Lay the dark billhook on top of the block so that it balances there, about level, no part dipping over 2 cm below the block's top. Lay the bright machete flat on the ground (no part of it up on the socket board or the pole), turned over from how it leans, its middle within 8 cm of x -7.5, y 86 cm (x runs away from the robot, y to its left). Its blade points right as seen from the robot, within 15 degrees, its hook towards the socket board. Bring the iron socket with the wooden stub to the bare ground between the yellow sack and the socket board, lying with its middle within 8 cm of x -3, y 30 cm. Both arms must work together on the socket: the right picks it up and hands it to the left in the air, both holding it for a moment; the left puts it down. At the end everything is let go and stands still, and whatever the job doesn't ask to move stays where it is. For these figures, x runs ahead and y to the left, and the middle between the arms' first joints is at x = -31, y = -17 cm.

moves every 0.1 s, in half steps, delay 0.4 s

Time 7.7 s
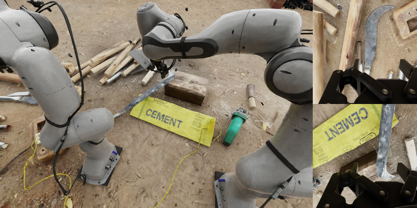C554 R506643401515598509441502581088e587562319 L306641409500600499501499400089e404556342

R460544502 L433552511501506508500
R458546503496502502500 L431556512501506508500
R458548503 L427558513502506510500
R455552502496502502500 L422564515503506512500
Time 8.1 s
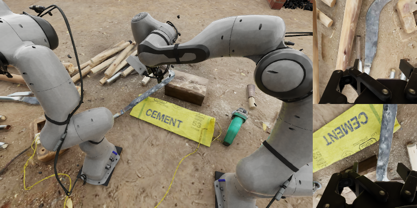C554 R501650400517598508441504581088e584565322 L298650409498600499501499400089e400561347

R461544501 L436554514502506510500
R460544502 L434556513501506508500
R459546500497500499500 L430558514502506510500
R455550502 L422562515502506510500
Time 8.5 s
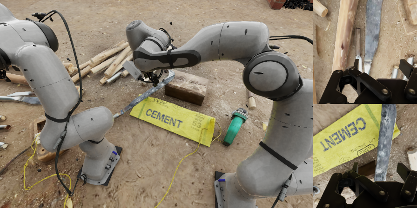C554 R495658399518598506441506581088e579570326 L289659409495600499502499400089e394566352

R463542500 L433552515504506509500
R462544498497502499500 L430556514504506509500
R461546499 L426558516504508509500
R459550500496502500500 L422562515502508510500
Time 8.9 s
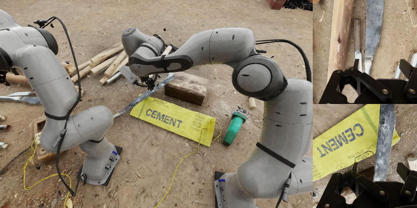C554 R490665398519598505441507581088e575575329 L280667409492600498502499400089e389573356

R465540500 L433552515502506510500
R463542500 L435560515502506510489
R461544501497502499500 L435566516502506510489
R459548500497502497500 L433570517505506511492
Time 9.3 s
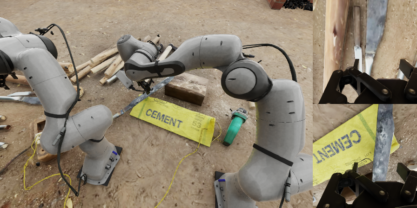C554 R485673397520598504442508581088e570581331 L272676409490599499501499400089e383580359

R463540500 L442560516504506509500
R466538501 L450558515504506509475
R471532503498502501500 L459550515504506509475
R476526504 L465542515504506509479
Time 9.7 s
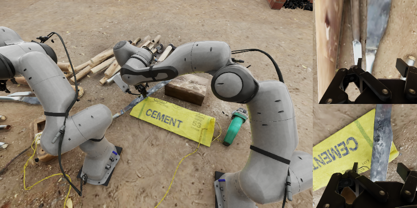C554 R480680397520598502442510581088e564587332 L264685409487599498501498400077e378589361

R480520504496502502500 L471536514504506509489
R482516503 L475530513503506507500
R484512504 L479522511505506507500
R486510504 L479518511505506507500
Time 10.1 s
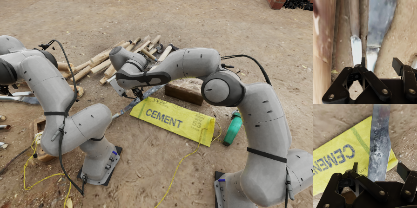C554 R475686396522598501442512581088e559593333 L259695410484599498501498400059e373597362

R488510503 L480516510505506507500
R490508502497500499500 L480516510505506507500
R490508502 L483516511504506505500
R490506502 L485514511504506505500
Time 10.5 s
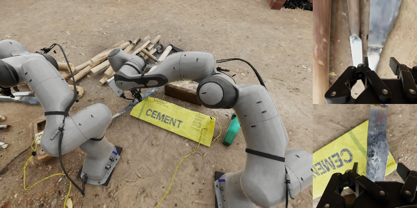C554 R472689396522598500443512581088e556597333 L257700410483598498501498400053e372601362

R492504501 L485508511504506505500
R495500504 L487502510504506505500
R500498504 L488498512504506505500
R500496504 L489498511504506505500
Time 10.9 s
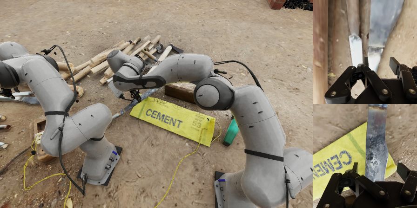C554 R471691396522597499444513582088e555599333 L256702410482598498501498400053e371603362

R501496502 L489498511504506505500
L492500508503504503500
L495500504
hold
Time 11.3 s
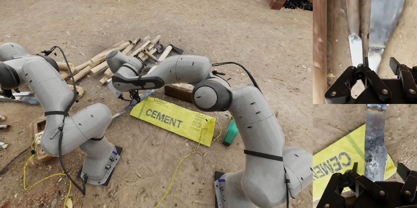C554 R470692396522597499444513582088e553601332 L255703410481598498500498400053e371604362

hold
hold
hold
hold
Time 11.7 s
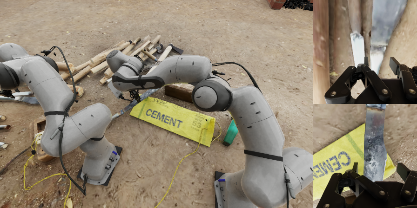C554 R470691396522597499443513581088e553601332 L254703411480598500498500400053e370604362

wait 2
R506510500496502500500 L497522493
R511522500494502500500 L493542488500496500500
R512532502494504500500 L489552489
R510538502494504500500 L486554493
R507538501 L487544499
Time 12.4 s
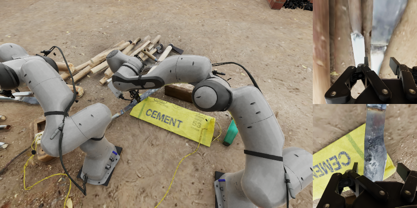C554 R470691396522597499443514581088e554601332 L254703411480598501498500400053e370604362

R503534501 L488534503
R498528501 L489522505
R494522502 L492516506
R493516503 L493508505
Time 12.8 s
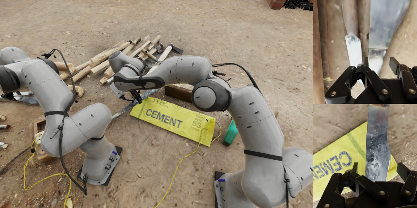C554 R473695396523597496444517581088e554602333 L253710410480598500499500400053e369608362

R491512504 L495504504
R491508504 L497500503
R491508504
R491508504502500506460 L499498503500498500460
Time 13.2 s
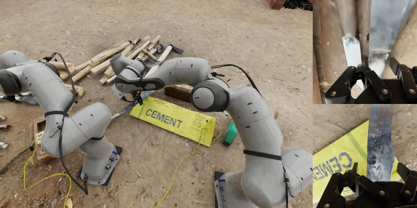C554 R474698395524597495445518581088e554603334 L252714410480598500499500400053e368612362

R493508503502500504460 L498498501500498500460
R496506502501500502460 L500500500500498500460
R499504498500500500460 L500502496500498500460
R500502500500500500460 L500502496500498500460
